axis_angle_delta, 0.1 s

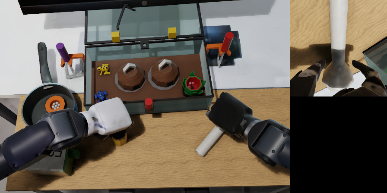R 422 -193 63, 24 -21 -95, 68 73 2, 46, tips 17 87 173, 17 147 187, 0 93 117, -19 97 120, -36 103 117. L 406 93 66, 0 0 -100, 47 -88 0, 36, tips -4 91 164, -3 146 176, 10 97 112, 24 100 112, 41 104 109. Camera 148 -4 874, 40 2 -91, -2 -100 -4

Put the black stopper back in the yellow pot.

right position: 0.0 0.0 0.0; gripper: 5.2; thumb: 0.0 0.0 0.0; index: 0.0 -0.1 0.0; middle: 0.0 0.0 0.0
left position: 0.0 0.2 -0.6; rotation: 0.71 -0.33 0.62 0.3; gripper: 0.0; thumb: 0.0 0.0 0.0; index: 0.0 0.0 0.0
